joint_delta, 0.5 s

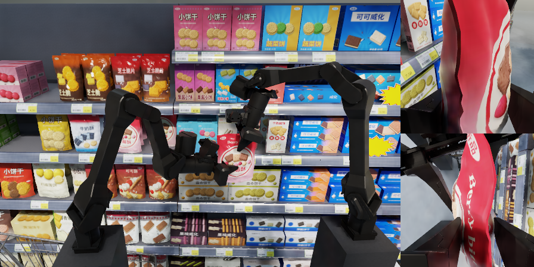R joints 42 102 89 -63 -15 -45, 252 -72 142, -1 33 -94, 100 -2 -2, 26. L joints -51 117 40 66 22 3, 248 -50 76, 28 -94 -19, -96 -29 2, 38. Camera -554 105 538, 92 -5 -39, -6 -100 0

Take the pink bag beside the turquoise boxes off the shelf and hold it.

R501501501499500499481 L501500500500500500490
